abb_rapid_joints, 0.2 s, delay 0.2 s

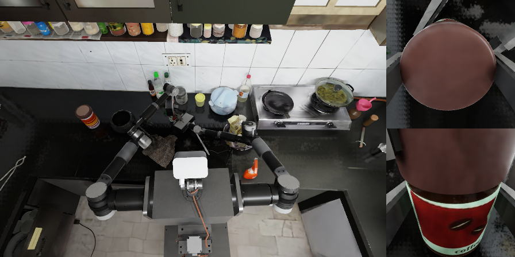R joints -29 98 -7 -47 -47 12 119, 684 141 46, 62 74 -27, 77 -64 0, 51. L joints -153 -105 138 -33 -36 91 53, 688 145 91, 0 0 -100, -100 0 0, 53. Camera -177 -12 1358, 50 0 -87, -3 -100 -2
T_ROB_R: MoveAbsJ [-29.5,98.0,-6.9,-47.2,-46.6,11.8,119.0], vmax, fine, tool0;
T_ROB_R: g_MoveTo 51.0;
T_ROB_L: MoveAbsJ [-153.4,-104.5,137.7,-33.0,-36.0,90.7,53.3], vmax, fine, tool0;
T_ROB_L: g_MoveTo 53.1;

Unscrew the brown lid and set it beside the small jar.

T_ROB_R: MoveAbsJ [-29.5,98.0,-6.9,-47.2,-46.6,11.8,119.1], vmax, fine, tool0;
T_ROB_R: g_MoveTo 10.9;
T_ROB_L: MoveAbsJ [-153.1,-105.0,136.0,-32.9,-34.1,91.1,30.0], vmax, fine, tool0;
T_ROB_L: g_MoveTo 12.1;
